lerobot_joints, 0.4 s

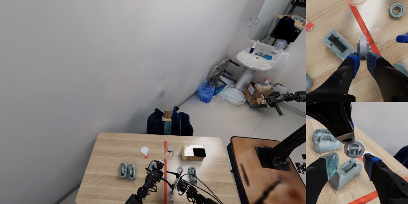R joints 15 36 -62 75 12 4 41, 273 2 171, 51 86 1, 83 -49 27, 34. L joints -9 -20 31 116 -17 10 75, 291 47 174, 53 -26 -80, -45 -89 -1, 9. Camera -69 66 1278, 68 4 -73, 6 -100 -1
{"right_j1.pos": 15.0, "right_j2.pos": 36.4, "right_j3.pos": -62.0, "right_j4.pos": 75.2, "right_j5.pos": 11.9, "right_j6.pos": 4.2, "right_j7.pos": 40.5, "right_grip.pos": 36, "left_j1.pos": -8.7, "left_j2.pos": -19.5, "left_j3.pos": 30.6, "left_j4.pos": 115.5, "left_j5.pos": -16.9, "left_j6.pos": 10.2, "left_j7.pos": 74.8, "left_grip.pos": 10}

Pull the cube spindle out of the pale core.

{"right_j1.pos": 16.5, "right_j2.pos": 34.0, "right_j3.pos": -62.4, "right_j4.pos": 73.8, "right_j5.pos": 11.4, "right_j6.pos": 4.1, "right_j7.pos": 38.6, "right_grip.pos": 36, "left_j1.pos": -10.3, "left_j2.pos": -23.6, "left_j3.pos": 31.2, "left_j4.pos": 117.9, "left_j5.pos": -21.7, "left_j6.pos": 9.8, "left_j7.pos": 75.2, "left_grip.pos": 0}
